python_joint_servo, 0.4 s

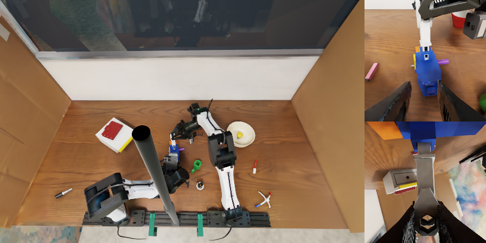R joints 17 132 109 -65 -62 106, 391 22 142, -25 84 -48, -96 -16 22, 26. L joints -63 91 33 9 -51 -41, 267 22 102, 88 -1 -47, -1 -100 0, 31. Camera -91 -44 1017, 55 2 -83, 1 -100 -1
right.servo_j([0.289, 2.312, 1.906, -1.135, -1.078, 1.850])
right.gripper.move(0.026)
left.servo_j([-1.095, 1.583, 0.584, 0.149, -0.897, -0.724])
left.gripper.move(0.031)

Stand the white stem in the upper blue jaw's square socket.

right.servo_j([0.289, 2.304, 1.862, -1.089, -1.079, 1.862])
right.gripper.move(0.000)
left.gripper.move(0.032)
